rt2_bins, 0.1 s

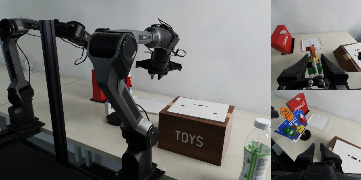R 260 -208 265, 54 44 -72, 56 -82 -7, 21. L 267 7 305, 81 -13 -56, -15 -99 2, 41. Camera -507 -614 491, 79 52 -31, 55 -84 0

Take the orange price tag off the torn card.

0 128 127 128 128 126 128 201 128 128 127 129 128 129 154
